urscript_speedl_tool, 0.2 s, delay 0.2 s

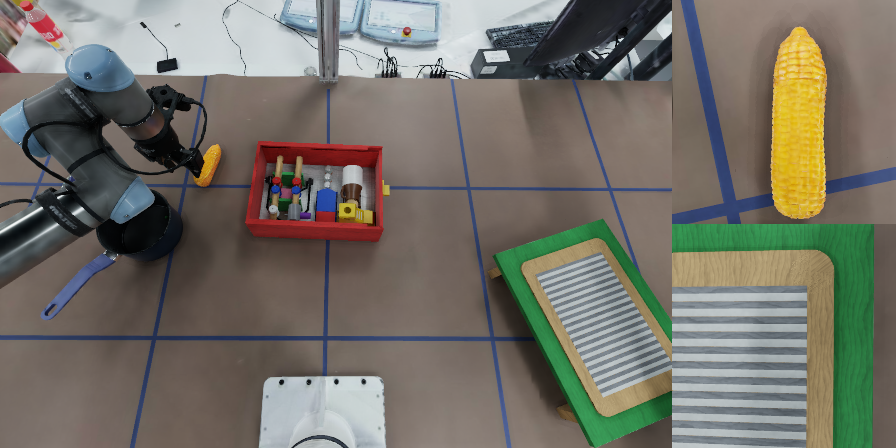R 654 536 80, -8 100 -3, 95 8 31, 43. L -361 677 399, 0 100 1, 98 0 -21, 62. Camera 788, 1 93 36, 100 -1 0

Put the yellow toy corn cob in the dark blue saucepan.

speedl(in_tool([0.000, 0.000, 0.000, 0.00, 0.00, 0.00]), a=5) # right
rq_move(128) # right
speedl(in_tool([0.047, -0.001, 0.039, 0.00, 0.00, 0.00]), a=5) # left
rq_move(73) # left
